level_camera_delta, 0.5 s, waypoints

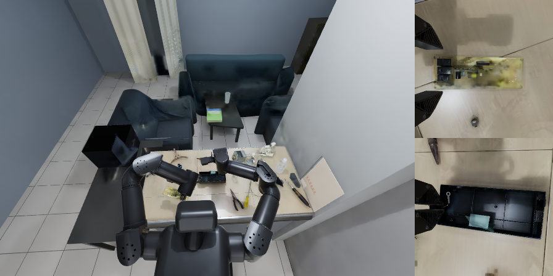R 95 1100 590, 12 99 3, -11 -2 99, 6. L -169 1130 436, -21 98 7, 31 0 95, 61. Camera 1208, -1 77 64, 100 1 0

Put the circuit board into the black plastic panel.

R501513414503486517494 L497538501500500500501
